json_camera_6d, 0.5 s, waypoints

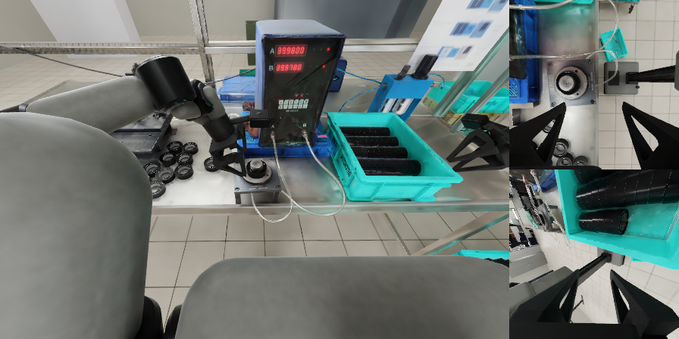R 521 -16 464, -63 52 57, 77 46 43, 51. L -31 -24 462, 42 63 66, 2 72 -70, 89. Base. Camera 519, 0 -69 -72
{"right": {"position": [0.521, -0.016, 0.464], "rotation": [0.039, -0.717, 0.696, 0.774, 0.462, 0.433], "gripper": 0.051}, "left": {"position": [-0.031, -0.024, 0.462], "rotation": [0.909, -0.305, -0.284, 0.022, 0.715, -0.698], "gripper": 0.089}, "base": [0.000, 0.000, 0.000]}

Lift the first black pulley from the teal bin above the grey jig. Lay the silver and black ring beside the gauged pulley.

{"right": {"position": [0.522, -0.016, 0.464], "rotation": [0.040, -0.717, 0.696, 0.774, 0.463, 0.432], "gripper": 0.050}, "left": {"position": [-0.031, -0.024, 0.463], "rotation": [0.911, -0.305, -0.279, 0.019, 0.706, -0.708], "gripper": 0.089}, "base": [0.026, -0.001, 0.001]}
